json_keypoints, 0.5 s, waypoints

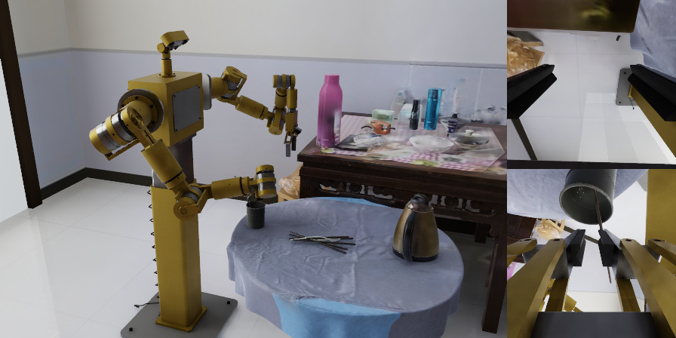R 321 6 148, -38 70 -60, -80 -57 -16, 18. L 350 492 182, 1 0 -100, 1 -100 0, 91. Camera 945 -1673 920, -32 88 -34, 94 35 0
{"right": {"points": [367.5, -78.4, 219.6, 336.6, 17.0, 150.9, 306.3, -4.7, 144.9]}, "left": {"points": [349.4, 491.9, 302.4, 351.1, 436.3, 182.5, 349.7, 547.3, 182.3]}}

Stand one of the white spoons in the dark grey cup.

{"right": {"points": [386.7, -96.2, 229.4, 362.2, 2.8, 161.0, 320.8, -27.6, 151.8]}, "left": {"points": [349.3, 491.8, 302.3, 350.8, 436.2, 182.4, 349.6, 547.2, 182.3]}}
